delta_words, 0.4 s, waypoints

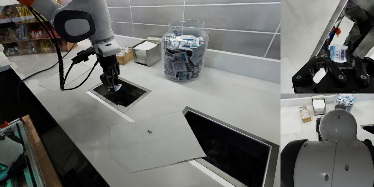R -154 342 512, -1 100 -2, 25 2 97, 45. Camera 404, -6 61 79, 99 11 0

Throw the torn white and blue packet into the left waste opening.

R left 2 down 14 away 32 tipaway 1 ccw 3 close 39
